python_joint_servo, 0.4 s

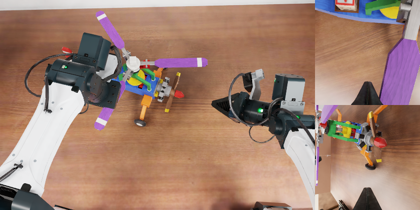R joints -5 75 42 -23 -52 26, 301 -140 173, 42 76 -49, 0 -54 -84, 0. L joints -17 91 80 -63 -1 0, 329 153 185, 26 -7 -96, -28 -96 -1, 0. Camera 24 20 904, 36 0 -93, -3 -100 -1
right.servo_j([-0.090, 1.300, 0.737, -0.393, -0.914, 0.458])
right.gripper.move(0.000)
left.servo_j([-0.288, 1.582, 1.393, -1.105, -0.012, 0.002])
left.gripper.move(0.000)

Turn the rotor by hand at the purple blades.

left.servo_j([-0.354, 1.547, 1.472, -1.230, -0.013, -0.005])
